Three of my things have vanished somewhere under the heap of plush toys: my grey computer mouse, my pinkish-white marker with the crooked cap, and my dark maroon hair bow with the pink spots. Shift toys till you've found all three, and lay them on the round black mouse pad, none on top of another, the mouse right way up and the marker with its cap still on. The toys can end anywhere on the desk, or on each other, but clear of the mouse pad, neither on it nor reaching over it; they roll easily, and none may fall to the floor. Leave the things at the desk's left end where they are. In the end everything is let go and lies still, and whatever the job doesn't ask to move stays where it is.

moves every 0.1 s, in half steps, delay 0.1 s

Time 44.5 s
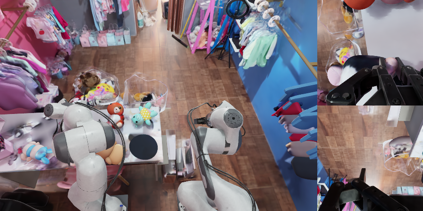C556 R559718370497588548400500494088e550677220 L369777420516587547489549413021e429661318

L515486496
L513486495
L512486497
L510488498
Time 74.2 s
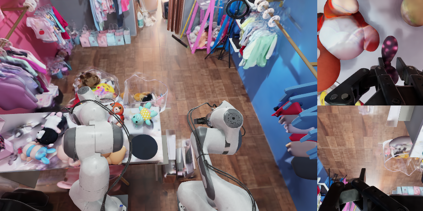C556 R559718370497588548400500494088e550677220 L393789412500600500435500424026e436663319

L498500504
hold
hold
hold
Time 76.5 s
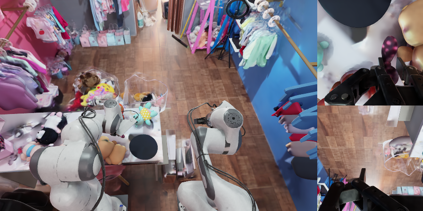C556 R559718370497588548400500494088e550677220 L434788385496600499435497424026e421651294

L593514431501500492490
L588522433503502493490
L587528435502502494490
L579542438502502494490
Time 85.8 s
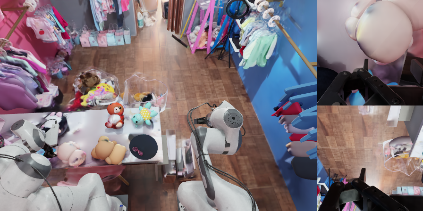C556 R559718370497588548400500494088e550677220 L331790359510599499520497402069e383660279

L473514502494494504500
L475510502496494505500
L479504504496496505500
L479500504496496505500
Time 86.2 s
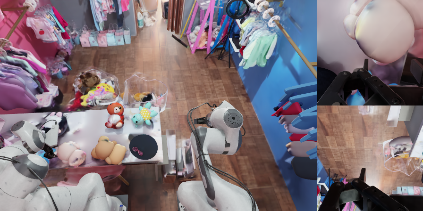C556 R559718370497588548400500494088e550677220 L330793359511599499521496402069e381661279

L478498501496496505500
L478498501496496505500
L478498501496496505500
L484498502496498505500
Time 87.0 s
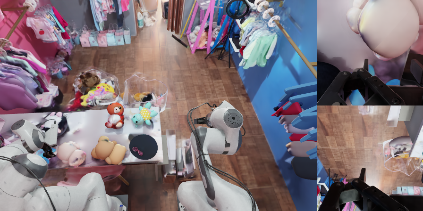C556 R559718370497588548400500494088e550677220 L328793359508600497523496403069e380662280

hold
hold
hold
hold
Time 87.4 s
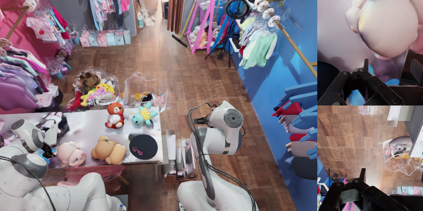C556 R559718370497588548400500494088e550677220 L328793359508600497523495403069e379662280

L501518498
L502536496503500499500
L504562495503500497500
L505580498508500497500
L507582503508500497500
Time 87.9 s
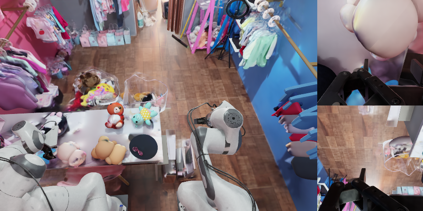C556 R559718370497588548400500494088e550677220 L327798357509600495522494403069e376665280

L512576507508498497500
L510558511507498499500
L508544512506498501500
L502526512506498502500
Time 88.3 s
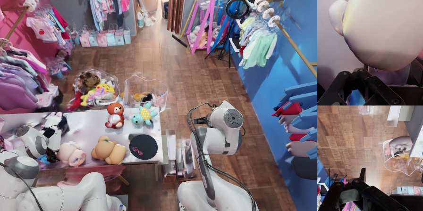C556 R559718370497588548400500494088e550677220 L329809357511599497522494403069e370669280

L500514511506500502500
L496506509505500504500
L496502509505500504500
L496502509
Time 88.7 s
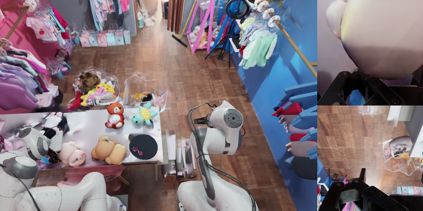C556 R559718370497588548400500494088e550677220 L329811357511599497522495403069e368671280

L496502509
L496502509506498502460
L498500506504498502460
L501500503502498501460
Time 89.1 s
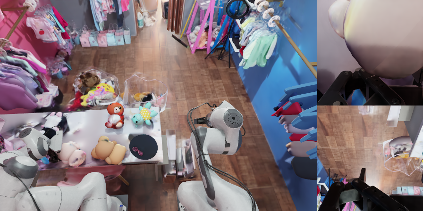C556 R559718370497588548400500494088e550677220 L328811358510599498522496403061e368671280

L502500501502500501460
L504500500500500500460
L505502498500500500460
L505502498500500500460
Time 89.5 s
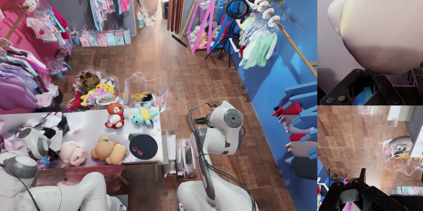C556 R559718370497588548400500494088e550677220 L328811358510600499522497403041e368671280

L505502498500500500460
L503500497
L503500497
L503500497
L502500496
L502494496
L502486496
L502474496
L502462496
L501436498
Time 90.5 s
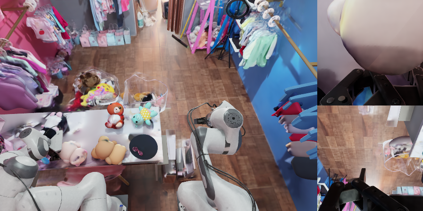C556 R559718370497588548400500494088e550677220 L329810359510600500522497403041e369670280

L499412497
L500396504
L501390509
L508394523496504498490e552462496
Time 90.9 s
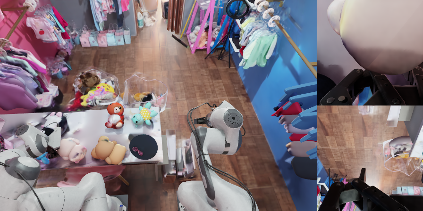C556 R559718370497588548400500494088e550677220 L329800361510600501524499403041e374666279

L511400535497504497490e539472500
L511408550501504494490
L510414559501502492490
L506430553501502492490
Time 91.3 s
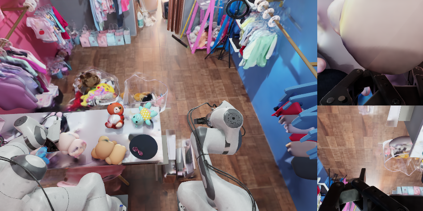C556 R559718370497588548400500494088e550677220 L332790367510600500523498403041e379663280

L503444543501502492490
L503458534501500494490
L504464530501500494490
L504468526501500492490
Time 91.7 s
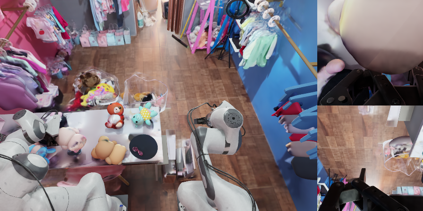C556 R559718370497588548400500494088e550677220 L333784373510599501522498403041e379662281

L504468526501500492490
L503468528501500492490
L503468528501500492490
L504472526501500492490
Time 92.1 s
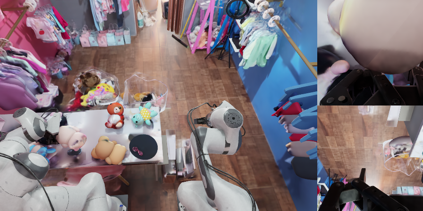C556 R559718370497588548400500494088e550677220 L333782374510599501522498403041e380662282

L504476521501500492490
L502478516501498492490
L501480513501498492490
L501480513501500492490
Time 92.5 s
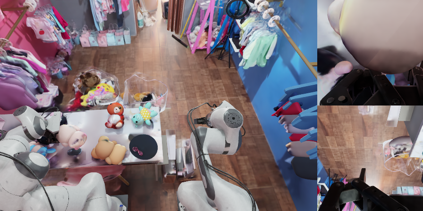C556 R559718370497588548400500494088e550677220 L334781375511599500522498403041e379662282

L501482513503500493490
L502488512
L502496505
hold
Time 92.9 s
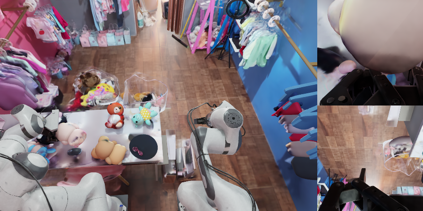C556 R559718370497588548400500494088e550677220 L334779377514599502524498403041e378663282

hold
L500500496
L498500495
L498498495
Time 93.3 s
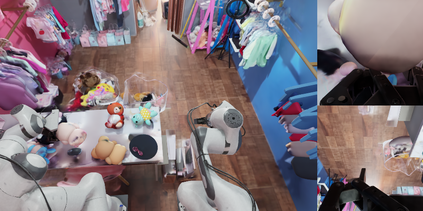C556 R559718370497588548400500494088e550677220 L334779378515599502523498403041e378663282

L498498495
L497498497
hold
hold
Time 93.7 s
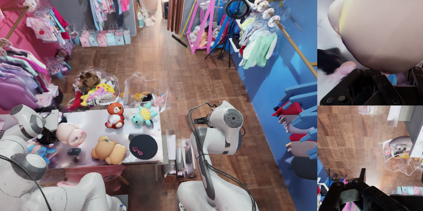C556 R559718370497588548400500494088e550677220 L334779377515599502523499403041e378663282

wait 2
L507492525
L514482549500500500490
L519480576501500498490
L525484594
L524496602501496494490
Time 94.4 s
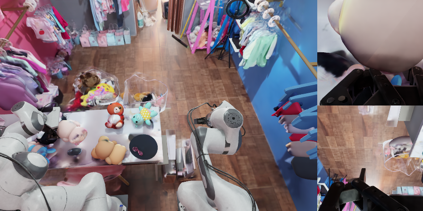C556 R559718370497588548400500494088e550677220 L336776383514599502521500402040e377664284

L521512603501494492490
L516528599501494492490
L513542597501494492490
L511558592501496494490
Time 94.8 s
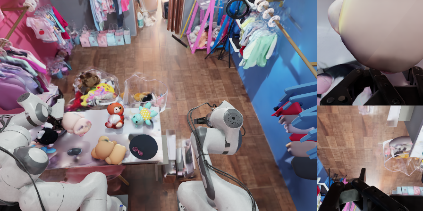C556 R559718370497588548400500494088e550677220 L340775397517599504521501402040e374668291

L509566589501496494490
L507576584501496494490
L506582583500494496490
L503588580500494496490
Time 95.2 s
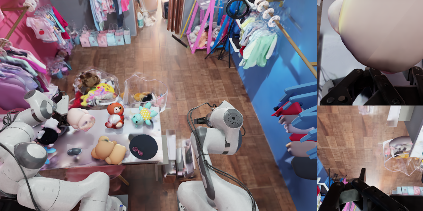C556 R559718370497588548400500494088e550677220 L344782407520598505520501402040e368676298

L503590580e455588563
L504594576503494499490
L503596573503494499490
L500576556
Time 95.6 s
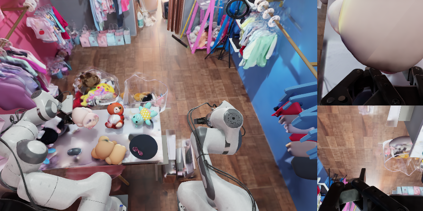C556 R559718370497588548400500494088e550677220 L346794417524597505521500402040e362686305

L495574546
L492570538
L492566534502496505490
L494556530502496505490
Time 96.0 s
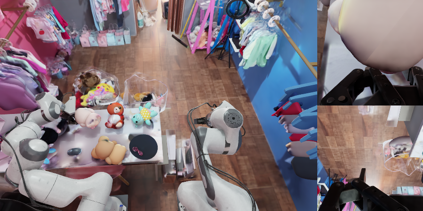C556 R559718370497588548400500494088e550677220 L347802420525597506521501402040e360693309

L495552526500496504490
L493548521500496504490
L494546519499496506490
L494540519501496507490
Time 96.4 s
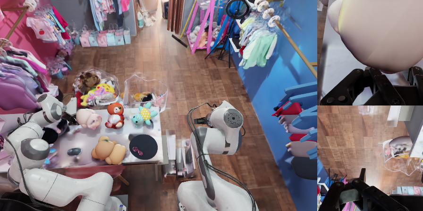C556 R559718370497588548400500494088e550677220 L347807422526596506521501402040e358696311

L495538517501496507490
L495538517499496506490
L495538515499496506490
L495536515499496506490
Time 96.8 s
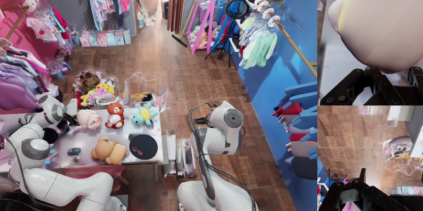C556 R559718370497588548400500494088e550677220 L346810422526596507521501402040e358698312

L495536515499498506490
L495530515501498507532
L495526517501498509532
L495522515501498509532
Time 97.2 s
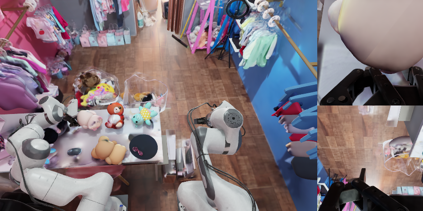C556 R559718370497588548400500494088e550677220 L346811422526596507521501402049e358699312

L496522514499498508523
L494522513499496506513
L495522511499496506500
L497520512499496506500
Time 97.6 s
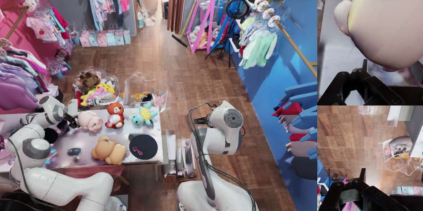C556 R559718370497588548400500494088e550677220 L346812423525597507522501402072e358699313

L499516508
L499510506
hold
hold
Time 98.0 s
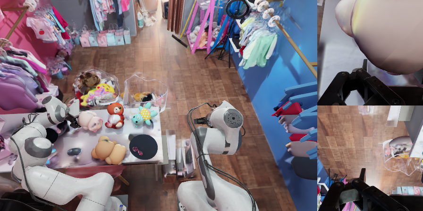C556 R559718370497588548400500494088e550677220 L346815424523597507523502403072e358700314

L496496498
L499498497
L502498496
L502498496
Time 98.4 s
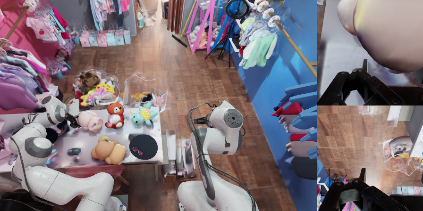C556 R559718370497588548400500494088e550677220 L346814424523597507523502403072e358701314

L502498496
L502498496
L502498496
L502498496
L502498496
L502498496
L502498496
L502498496
L503498497
L503498497
L503498497
L503498497
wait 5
L494480498
L491462496
L487440486
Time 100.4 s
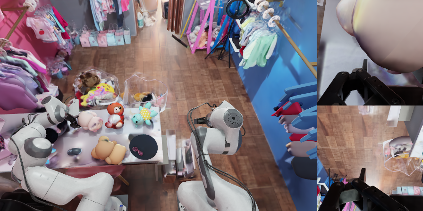C556 R559718370497588548400500494088e550677220 L346814424523597508523502403072e358700313

L483424473
L490426448497502503500
L496434429495504507500
L507452409492506508500
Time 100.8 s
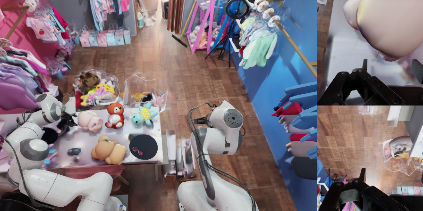C556 R559718370497588548400500494088e550677220 L343804422521597509524504403072e359694309

L511468398492506509500
L515478395493506510500
L514482397497506512500
L514482397499506513504
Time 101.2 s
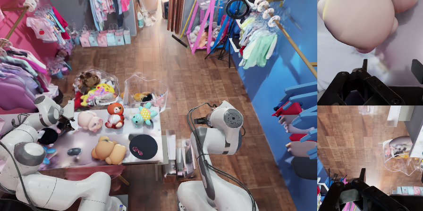C556 R559718370497588548400500494088e550677220 L344799407517599504522501402072e362683300

L511482398498506514500
L509480399498506514500e548430438
L508478401497506516500e553432442
L507478403497506516500
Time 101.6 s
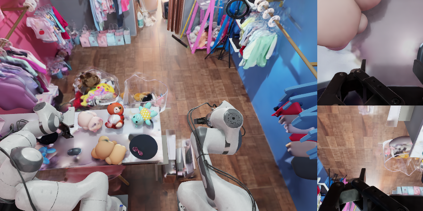C556 R559718370497588548400500494088e550677220 L346797392512599502520500402076e367674291

L504480406497506516500
L501484433499506513500
L499486441501506513500
L500488450502506512500
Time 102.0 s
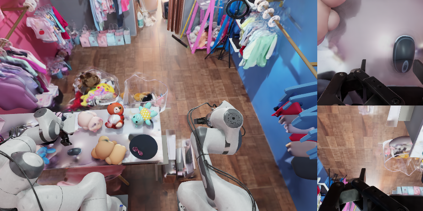C556 R559718370497588548400500494088e550677220 L347796379507600500518499402076e374667284

L500490454502504512500
L497490466501504509500
L495496476501504507500
L493502486504504506500
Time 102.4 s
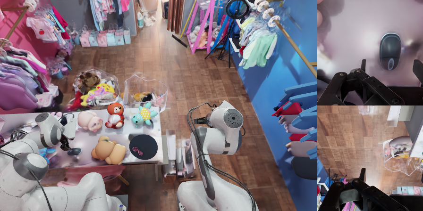C556 R559718370497588548400500494088e550677220 L348796371503600499517498402076e379663282

L493504495505504504500
L493506497505504504500
L489506500505504504500
L487506499504504506500
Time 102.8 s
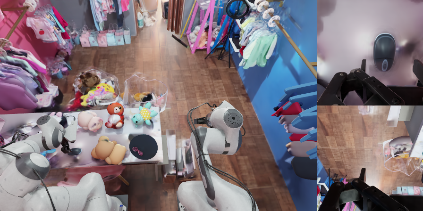C556 R559718370497588548400500494088e550677220 L349798369502600498517498401076e381662281

L487506501504502506500
L486504503504502506500
L486500507
L486496512
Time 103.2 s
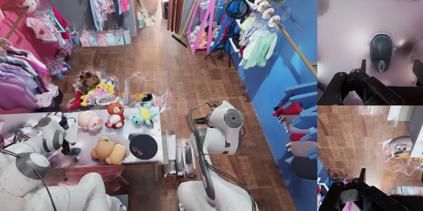C556 R559718370497588548400500494088e550677220 L349800367501600498516498401076e381661281

L487494514
L487492516
L488494512
L492496509
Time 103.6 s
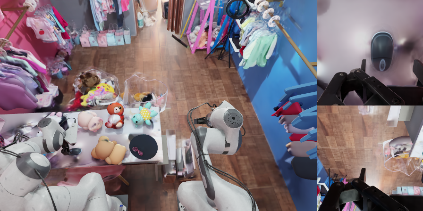C556 R559718370497588548400500494088e550677220 L348799367500600500515500401076e381661281

L494498508
L497498507
L499498506
L500500504
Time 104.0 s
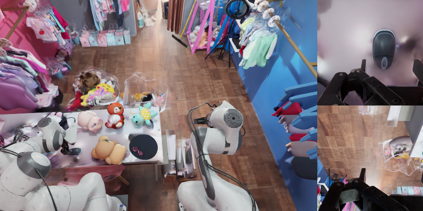C556 R559718370497588548400500494088e550677220 L348799368499600500515500401076e382661282

hold
hold
hold
hold
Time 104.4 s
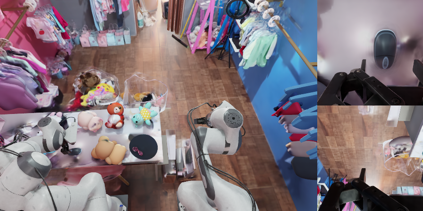C556 R559718370497588548400500494088e550677220 L347799369499600500515500401076e381661282

L499520497
L497538497499498497500
L496564498502496496500
L500582504502494494500
L505584509505496493500
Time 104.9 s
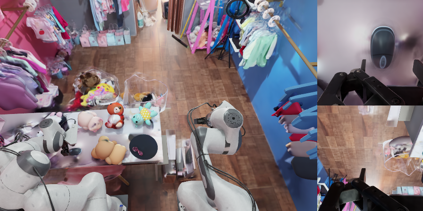C556 R559718370497588548400500494088e550677220 L346804366497600498517499401076e379663284

L508578512505496493500
L506560516505498493500
L504546515504498495500
L502530516
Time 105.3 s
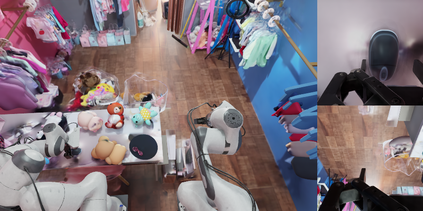C556 R559718370497588548400500494088e550677220 L346814366498600498518498402076e372668287

L503520514
L502512512
L502508512
L502506510
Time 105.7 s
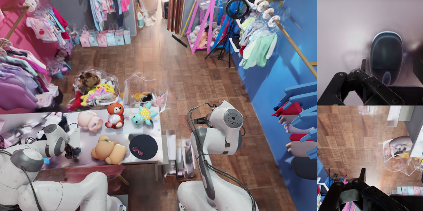C556 R559718370497588548400500494088e550677220 L346817367499600498518498402076e370671288

L502506510
L504506511503500497460
L504506511503500497460
L503506508503500497460
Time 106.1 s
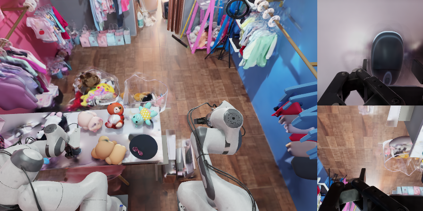C556 R559718370497588548400500494088e550677220 L346817367499600499518499402068e369671288

L502504505503500499460
L501502503503500499460
L502502501501500498460
L503502499501500498460
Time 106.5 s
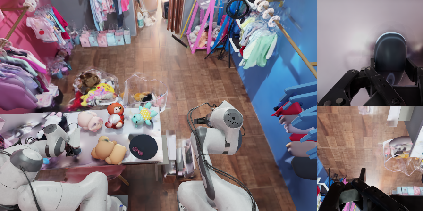C556 R559718370497588548400500494088e550677220 L346817368499600500518500402052e369671288

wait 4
L503496499
L503488499
L503476499
L504464500
L512438498
L520418493
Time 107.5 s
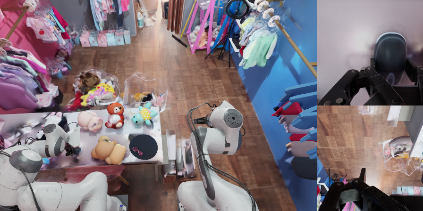C556 R559718370497588548400500494088e550677220 L347815370501600502520502402052e370670286

L534406486495502502490
L544404478491504505490
L558410473488504508490
L567420470487504510490
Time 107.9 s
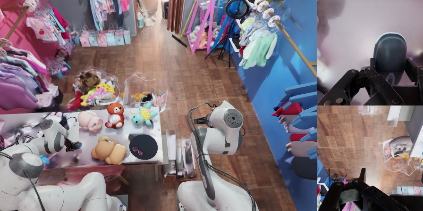C556 R559718370497588548400500494088e550677220 L353802374504600506521505402052e376665282

L571428467485502509490e621430498
L570436465485502509490e618438494
L568444464485502509490
L568452464486500507490
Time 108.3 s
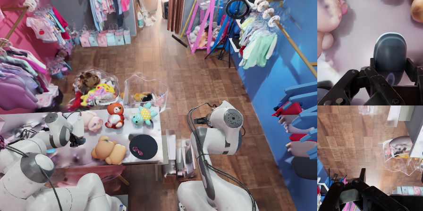C556 R559718370497588548400500494088e550677220 L364790377502600506520506402052e387658279

L573462466485498504490
L580468471486496503490
L582474477487496499490
L579480479490498498490
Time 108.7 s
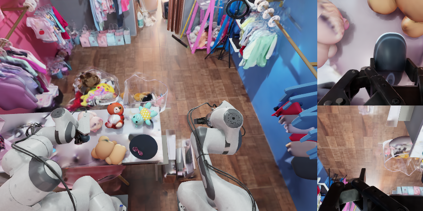C556 R559718370497588548400500494088e550677220 L374782377499600504520504402052e394655275

L570486478490498498490
L549496473490498498490
L543502471490498498490
L537506470490498498490
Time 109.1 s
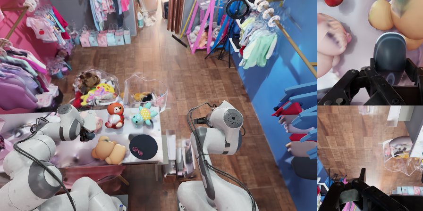C556 R559718370497588548400500494088e550677220 L381779378499600504521504402052e395654273

L537506470489500500490
L536508472489500500490
L534508471489500500490
L531510470489500500490
